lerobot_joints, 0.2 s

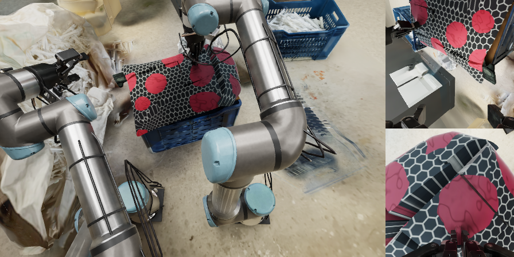R joints 103 -82 70 -78 -90 -47, 499 9 412, 0 -1 -100, -87 50 0, 9. L joints 119 -124 115 -129 -133 -30, 339 367 541, 81 -34 -48, -20 61 -77, 88. Camera -159 -7 1038, 48 2 -88, 2 -100 -2
{"right_j1.pos": 102.7, "right_j2.pos": -81.9, "right_j3.pos": 69.8, "right_j4.pos": -77.7, "right_j5.pos": -90.2, "right_j6.pos": -47.1, "right_grip.pos": 11, "left_j1.pos": 118.9, "left_j2.pos": -124.2, "left_j3.pos": 114.6, "left_j4.pos": -129.4, "left_j5.pos": -133.4, "left_j6.pos": -30.1, "left_grip.pos": 100}

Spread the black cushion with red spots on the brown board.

{"right_j1.pos": 102.5, "right_j2.pos": -82.6, "right_j3.pos": 73.3, "right_j4.pos": -80.7, "right_j5.pos": -90.2, "right_j6.pos": -47.3, "right_grip.pos": 0, "left_j1.pos": 118.9, "left_j2.pos": -124.2, "left_j3.pos": 114.6, "left_j4.pos": -129.4, "left_j5.pos": -133.4, "left_j6.pos": -30.1, "left_grip.pos": 100}
